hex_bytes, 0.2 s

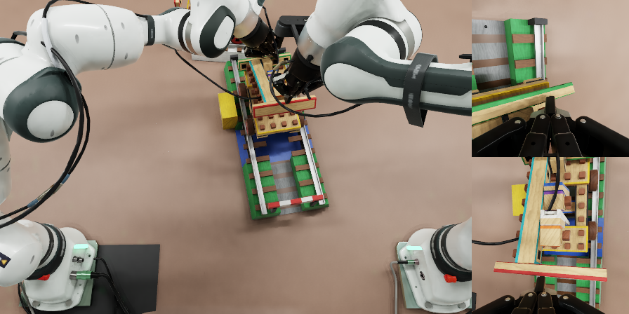R 118 723 422, -21 98 -4, 96 21 17, 0. L 109 846 638, 54 84 8, 83 -54 14, 0. Camera 1035, -1 94 35, 100 1 0

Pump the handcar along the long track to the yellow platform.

8048047FC800800800FFD800800800800800800FEB
